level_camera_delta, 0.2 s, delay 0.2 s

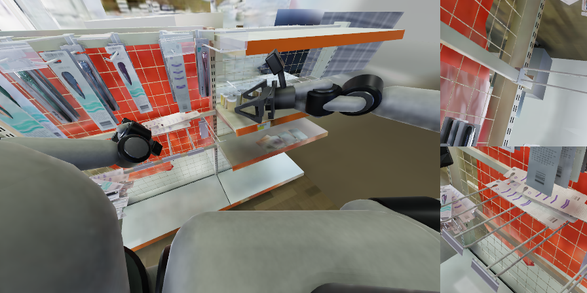R 68 190 367, -89 28 35, 36 -2 93, 89. L -353 326 330, -76 59 26, -13 26 -96, 90. Base. Camera 1222, 0 72 69, 100 0 0

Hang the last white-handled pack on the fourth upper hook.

R501509501497501498500 L532527537496479479501
